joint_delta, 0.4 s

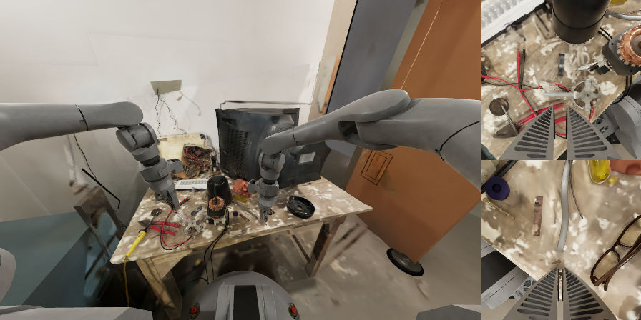R joints 34 -18 -127 -81 112 -62 -2, 351 -98 15, 0 -1 -100, 79 -61 1, 5. L joints -38 69 108 -104 -107 79 11, 332 310 128, 12 -7 -99, -53 -85 0, 19. Base. Camera -121 26 589, 89 -1 -45, 0 -100 1

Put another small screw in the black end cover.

R537468503442511495480496 L500500500500500500500499 B500500500
